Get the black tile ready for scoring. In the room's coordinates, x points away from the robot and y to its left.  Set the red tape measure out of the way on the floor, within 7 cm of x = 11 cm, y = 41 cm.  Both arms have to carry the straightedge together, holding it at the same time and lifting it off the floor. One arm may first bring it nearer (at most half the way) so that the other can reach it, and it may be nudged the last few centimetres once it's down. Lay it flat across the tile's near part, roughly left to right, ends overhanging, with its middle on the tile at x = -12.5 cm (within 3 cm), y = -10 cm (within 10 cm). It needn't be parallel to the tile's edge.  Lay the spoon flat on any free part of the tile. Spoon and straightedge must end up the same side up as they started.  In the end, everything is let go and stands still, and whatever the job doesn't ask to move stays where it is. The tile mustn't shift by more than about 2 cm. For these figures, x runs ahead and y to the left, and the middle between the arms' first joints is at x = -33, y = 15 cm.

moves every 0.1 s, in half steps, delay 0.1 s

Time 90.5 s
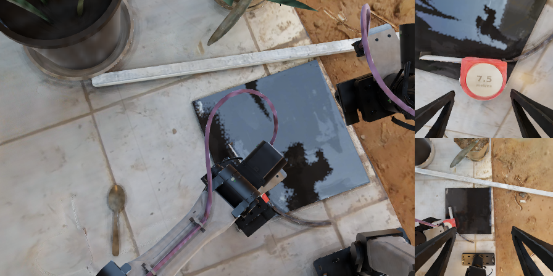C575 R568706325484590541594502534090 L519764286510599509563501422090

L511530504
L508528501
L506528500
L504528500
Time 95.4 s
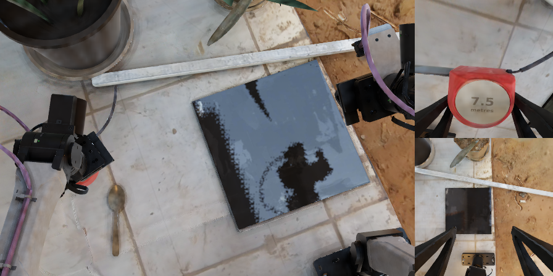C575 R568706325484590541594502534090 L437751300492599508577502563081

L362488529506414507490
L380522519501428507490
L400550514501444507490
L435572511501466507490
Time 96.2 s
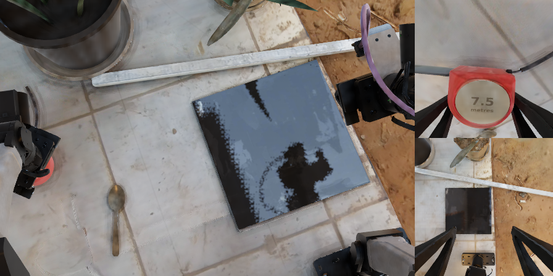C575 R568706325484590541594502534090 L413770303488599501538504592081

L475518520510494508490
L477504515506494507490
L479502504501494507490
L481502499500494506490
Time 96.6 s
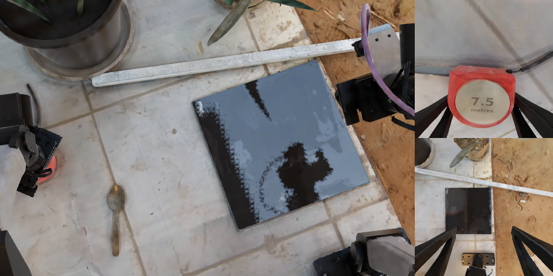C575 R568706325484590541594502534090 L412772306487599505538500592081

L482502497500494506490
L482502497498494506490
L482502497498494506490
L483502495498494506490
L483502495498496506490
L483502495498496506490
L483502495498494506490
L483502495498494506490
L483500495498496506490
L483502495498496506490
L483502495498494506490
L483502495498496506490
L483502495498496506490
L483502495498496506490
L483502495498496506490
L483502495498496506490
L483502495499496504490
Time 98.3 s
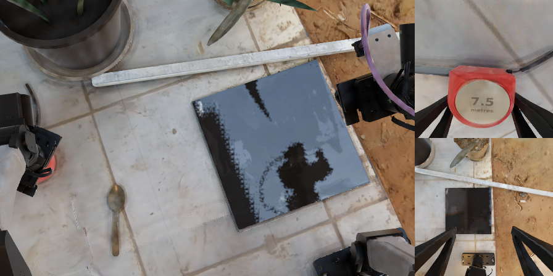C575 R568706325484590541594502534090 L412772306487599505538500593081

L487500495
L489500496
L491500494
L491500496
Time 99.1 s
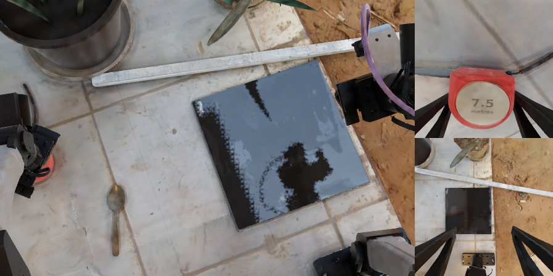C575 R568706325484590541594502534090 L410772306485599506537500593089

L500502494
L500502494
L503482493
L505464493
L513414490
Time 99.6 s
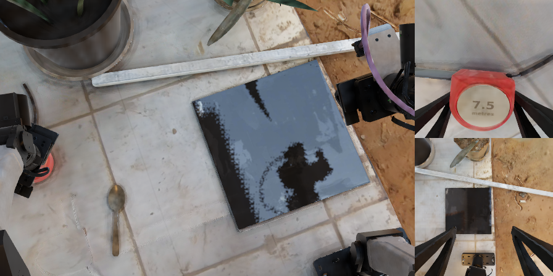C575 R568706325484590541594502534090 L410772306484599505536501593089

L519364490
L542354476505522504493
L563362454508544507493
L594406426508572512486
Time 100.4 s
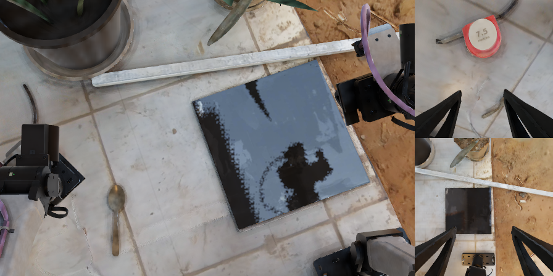C575 R568706325484590541594502534090 L428754288483598513573504568065

L616476447533604509490
L610486458533596504487
L602498465530586501492
L579520484524558499500
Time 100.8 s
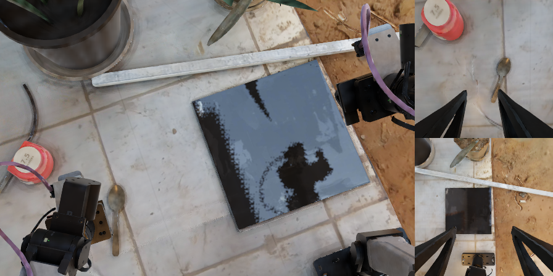C575 R568706325484590541594502534090 L446755274490594532598503520046

L568536497519534497500
L549530513515518495500
L532520522513508494500
L520504525513504494500
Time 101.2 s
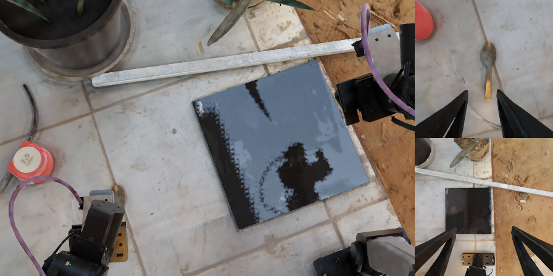C575 R568706325484590541594502534090 L452762271494593536600504506046

L516494519511504494500
L514490514509504495500
L513490511506504496500
L512490507506504496500
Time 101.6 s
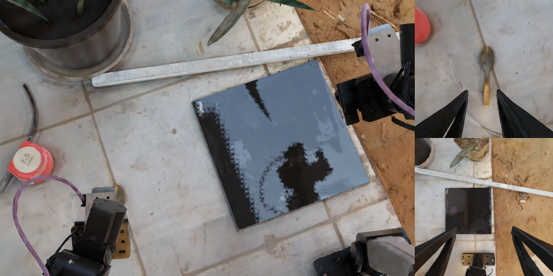C575 R568706325484590541594502534090 L453762273495592538600503506046

L512492507506504496500
L512492507506504496500
L510492506504504495500
L511492504503502497500
L511492504503504497500
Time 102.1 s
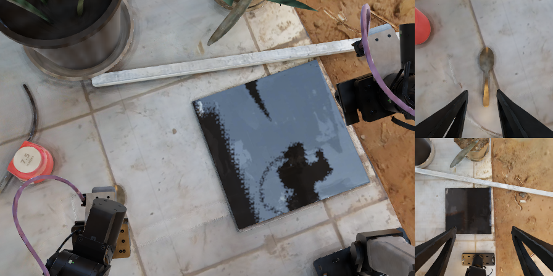C575 R568706325484590541594502534090 L453762273495592538600502506046

L513492505503504497500
L511492504503504497500
L511492504503504497500
L511492504503504497500
L511492504503504497500
L511492504503504497500
L511492504503502497500
L511492504503502497500
L509492506503502497500
L509492506
L509492506
L509492506
L509492506
L509492506
L507492505
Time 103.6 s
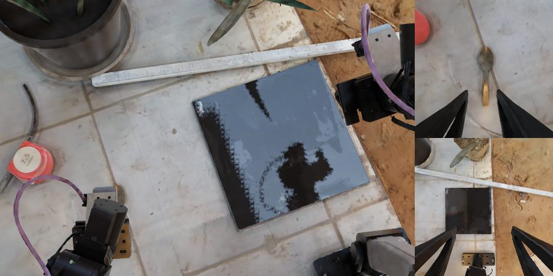C575 R568706325484590541594502534090 L454762273496592538600502506046

L506492507
L504492506
L504492506
L504498506
L505504504
L505508504503502497500
L502516501
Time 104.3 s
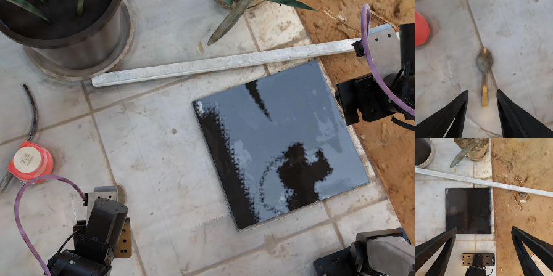C575 R568706325484590541594502534090 L454762274496591540600502506046

L501522496
L500526494
L502526494498504499500
L501526496
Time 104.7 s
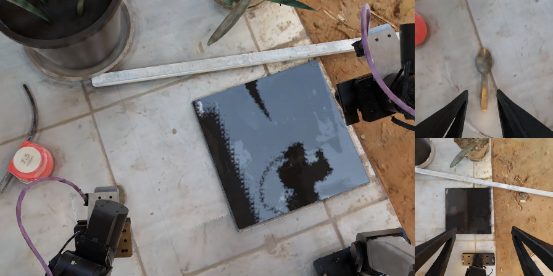C575 R568706325484590541594502534090 L454764274497591541600501506046

L501524496
L501524496
L501526498
L501526498
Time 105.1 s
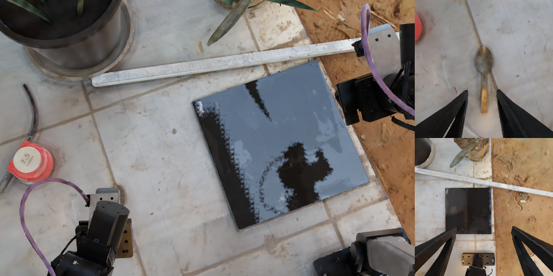C575 R568706325484590541594502534090 L454767274497591541600501505046

L503526499
L500524500
L500524500
L500524500
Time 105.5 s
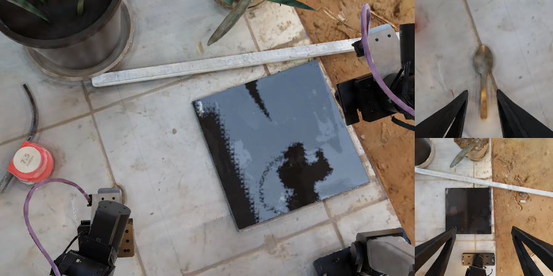C575 R568706325484590541594502534090 L454770274497591541600501505046

L501526498
L501524498
L499524497
L499524497
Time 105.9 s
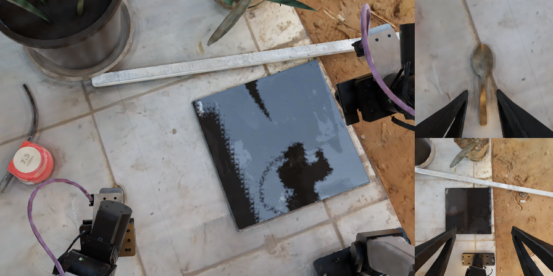C575 R568706325484590541594502534090 L455772275497591541600501504046

L500524496
L500526496
L500526496
L500526496
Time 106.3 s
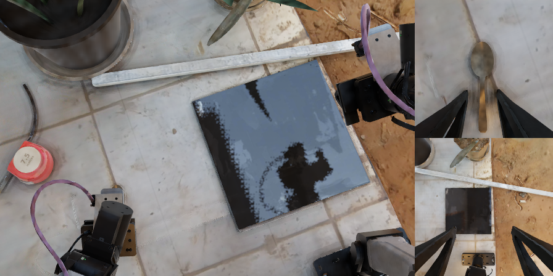C575 R568706325484590541594502534090 L455775275497591541600501504046

L497532490
L500500500500500500500
L500500500500500500500
L500502496
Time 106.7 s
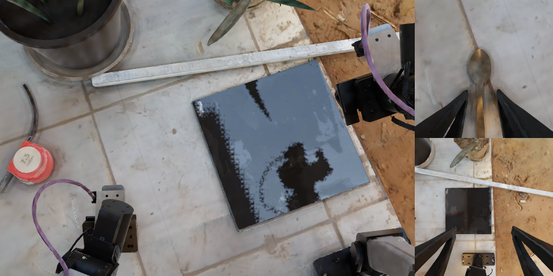C575 R568706325484590541594502534090 L455775277498589545600500504046

L497502497
L497500497
L497498497
L497498497497500501460
L497500497497500501460
L497500497498500499476
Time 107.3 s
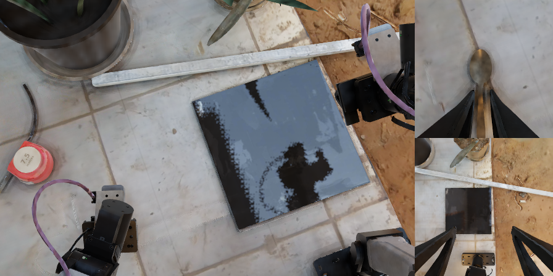C575 R568706325484590541594502534090 L455775277498589545600501504011

L499498497498500499490
L499498497498500499490
L499498497498500499490
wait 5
R505508509498510499500 L500484494
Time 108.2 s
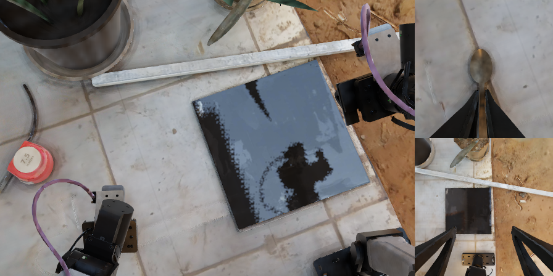C575 R568706325484590541594502534090 L455775277498590544600501504011

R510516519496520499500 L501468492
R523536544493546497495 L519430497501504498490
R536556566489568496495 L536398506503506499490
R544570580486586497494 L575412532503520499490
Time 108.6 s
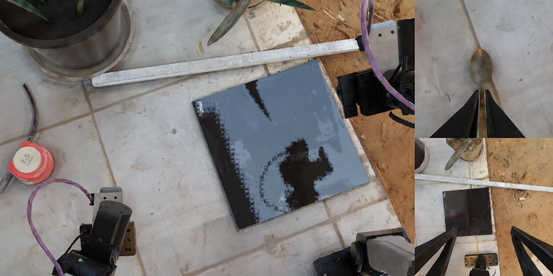C575 R570709329490591540598503518085 L457766277499590544600500502000

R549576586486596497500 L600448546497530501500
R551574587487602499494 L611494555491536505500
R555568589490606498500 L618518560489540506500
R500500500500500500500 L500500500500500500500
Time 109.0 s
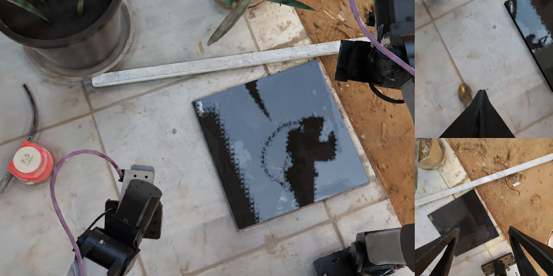C575 R575723342507596528596501474078 L475758287507590543599500485000

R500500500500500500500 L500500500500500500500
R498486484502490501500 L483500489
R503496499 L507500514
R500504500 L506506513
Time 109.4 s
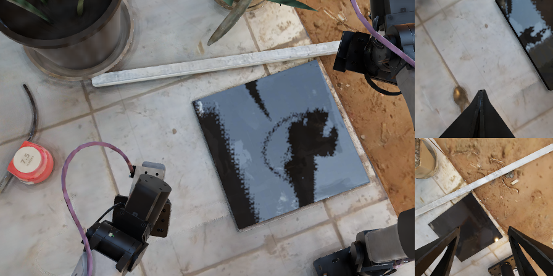C575 R575723342506596529597501474078 L475757285507590542599499484000

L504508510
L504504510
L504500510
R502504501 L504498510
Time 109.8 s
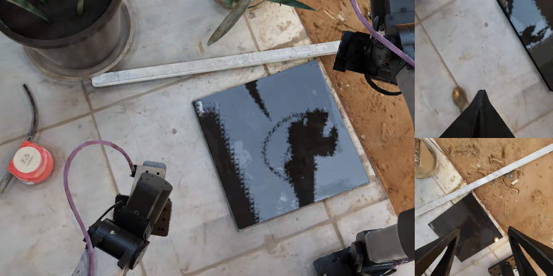C575 R575723342506596529597501474078 L475759285507591541599500485000

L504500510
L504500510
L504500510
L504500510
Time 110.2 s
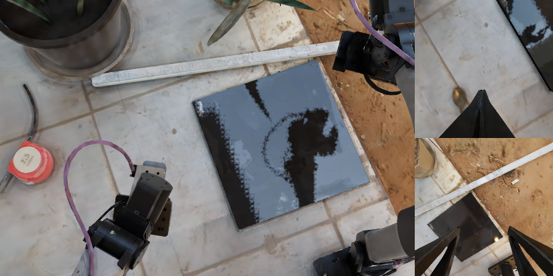C575 R575723342506596528597501474078 L475759285507591541599500485000

L501480507502494501514
L500460504499490502510
L469450464493480501526
L436452418485470505518
L407488381481464505526
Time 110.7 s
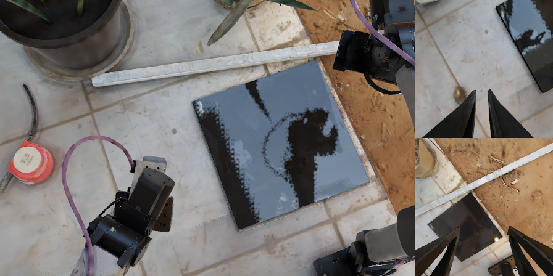C575 R575723342506596528597501474078 L475753285506591542599498489024

L394522367478462506517
L409566395479472509509
L429586431484480509500
L458572470493490506500
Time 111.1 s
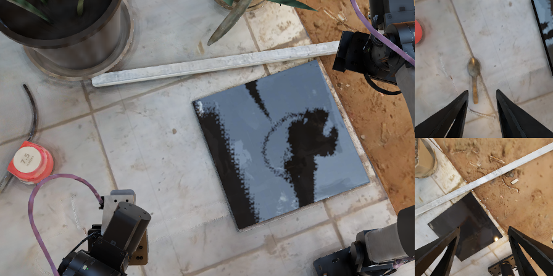C575 R575723342506596528597501474078 L462755268499594534600500503045

L479550494501494503500
L492524510504496500500
L493514508
L488512502
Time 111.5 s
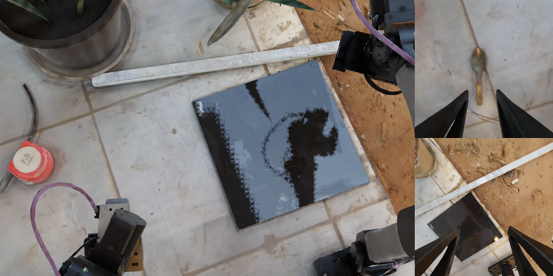C575 R575723342506596528597501474078 L460762267498595533600500505045

L489510496
L488512493
L486512492
L486512492
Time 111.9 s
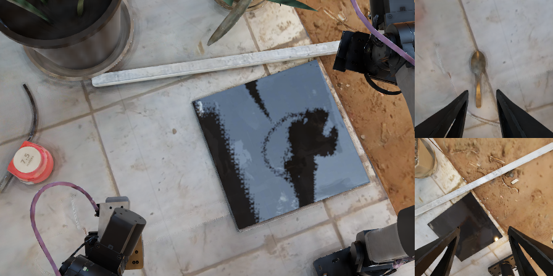C575 R575723342506596528597501474078 L460762267498594533600500506045

L486512492
L487512490
L487512490
L488510491
L490508494
L490508494
L491506494
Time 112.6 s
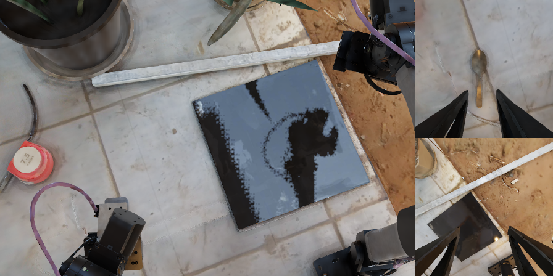C575 R575723342506596528597501474078 L459762267498595533600500506045

L493506497
L493504497
L493504497
L493504497
L493504495
L493504495
L494504498
L494504498
L494502498
L494502498
L496502499
L493508497
L491514496
L490518494
L491518496
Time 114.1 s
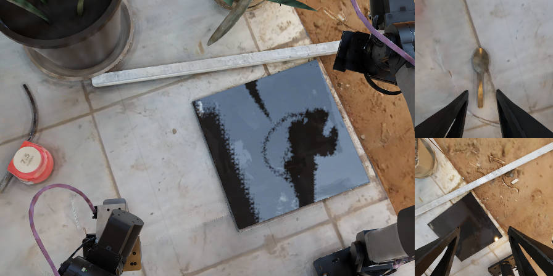C575 R575723342506596528597501474078 L458764266497595532600501507045

L493518497
L492518499502502501500
L493520497
L493520497
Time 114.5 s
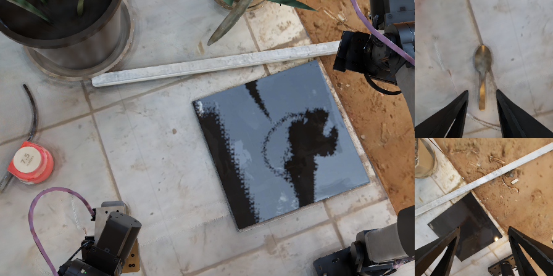C575 R575723342506596528597501474078 L457766265497595532600501507045

L494518500
L496518500500504500500
L497520501
L498520499
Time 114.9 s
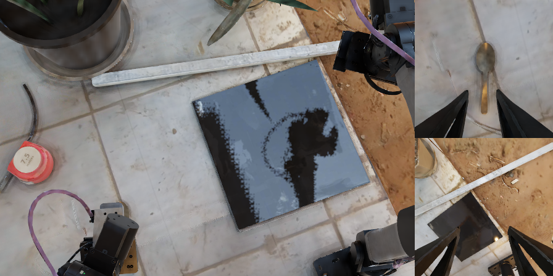C575 R575723342506596528597501474078 L456769265497594533600501507045

L500520500
L499520502
L501520503
L501522503
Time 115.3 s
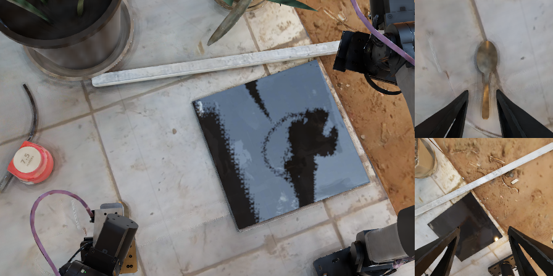C575 R575723342506596528597501474078 L456772265496594533600502507045

L504522501
L504520501
L504520501
L504520501
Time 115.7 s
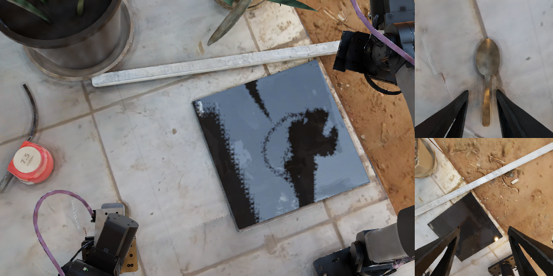C575 R575723342506596528597501474078 L455775266496594533600502507045

L500500500500500500500
L500500500500500500500
hold
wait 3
L500500500500500500460
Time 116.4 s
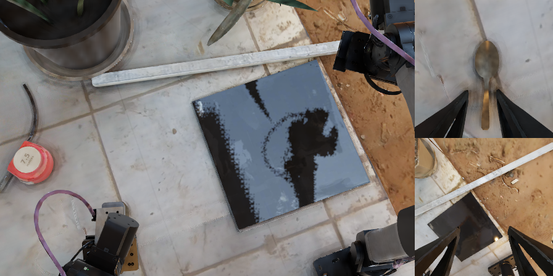C575 R575723342506596528597501474078 L456775266497594534600501507045

L500500500500500500460
L500500500500500500477
L500500500500500500490
L500500500500500500490
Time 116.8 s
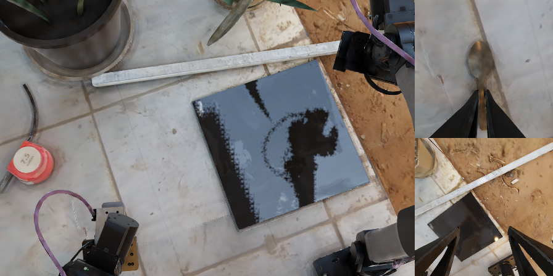C575 R575723342506596528597501474078 L456775266497594534600501507011

L500500500500500500490
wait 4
R503506508498510499500 L500484496
R509512514498520499500 L500468494
R523530535496544500500 L517428500500504500490
R536544551494564500500 L537392510501508498490
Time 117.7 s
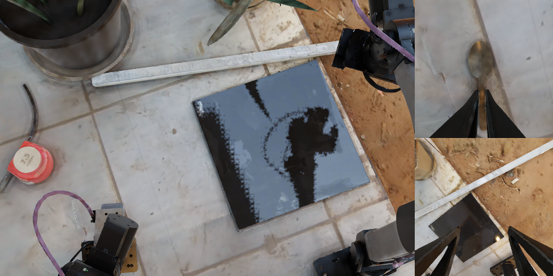C575 R575724343507596526595502469078 L455774265496595532600502507011

R545552565492582499494 L575402543503522499490
R550556569492590499494 L601436560500534500490
R552558568494596500494 L614480565494542504490
R556560565493598501500 L617502568490546504490
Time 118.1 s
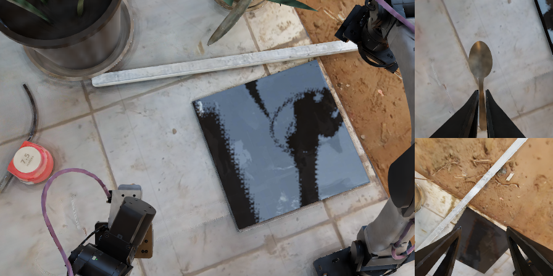C575 R580733355514597518578501437072 L467759275501593536600500496011

R557566562491600501500 L623498575493548501490
R556572559490600503500 L631490582499550497490
R549578545488586502500 L633488581499550497490
R543580532488570502500 L635492577498552499490
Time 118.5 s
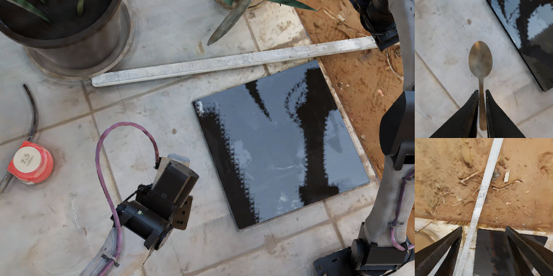C575 R589746372516598509535502406070 L488760291508594533596502472011

R533578513489546500500 L632494574496552499490
R525574503490526498500 L631496572496552500490
R515558495493514497500 L626502567493552501490
R509548495494506498500 L624506562493554501490
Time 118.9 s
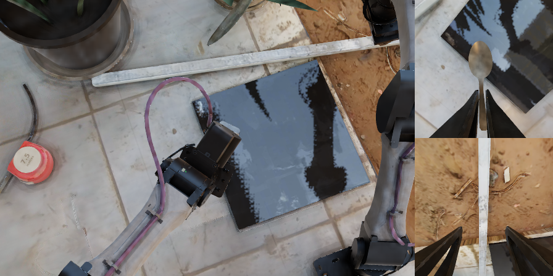C575 R593756376516599503518500402070 L509760308515594532587502451011

R506538490494504498500 L603534543490546503490
R504528489494502498500 L581558524490538504490
R504520489494502498500 L549576500487526506490
R504514489494502498500 L530578488488518504490
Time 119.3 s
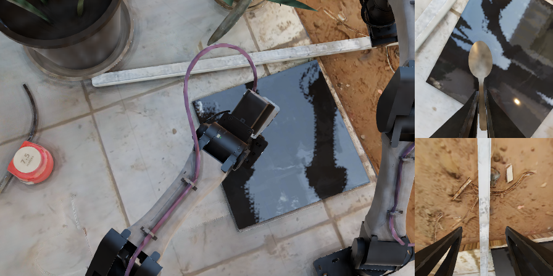C575 R593759376516599504517501401070 L523766318520594528578502437011

R505512487493502497500 L519558484490512503490
R503512486493502497500 L522534489496508499490
R504512484493502497500 L523516492500508496490
R504512484493502497500 L522510494500506496490
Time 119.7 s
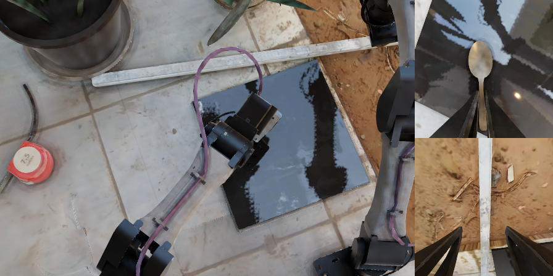C575 R593759376516599504517501401070 L523773318519595525576502435011

R504512484493502497500 L519512490499506497490
R504512484493502497500 L518512488497506497490
R504512484493502497500 L518512488497506497490
R503512486493502497500 L518512488497506497490
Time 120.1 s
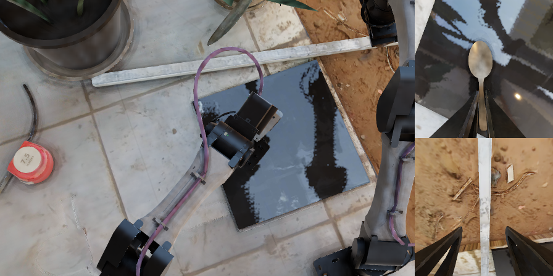C575 R593760376516599503517500401070 L523773318519595525576502435011

R504508489494502498500 L518512488497506497490
R504506491 L518512488497506497490
R504506491 L515512489496506499490
R504506491 L513510490
